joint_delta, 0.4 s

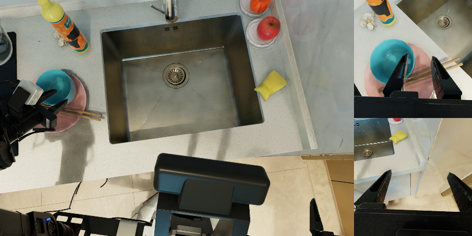R joints -2 0 1 -2 1 1, 141 -332 176, 91 -2 -41, -2 -100 1, 93. L joints 30 84 -21 -41 -46 32, 332 375 113, 73 -32 -61, -46 -89 -8, 35. Camera 205 33 716, 18 2 -98, 12 -99 0

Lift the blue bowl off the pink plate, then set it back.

L517551488476481518498
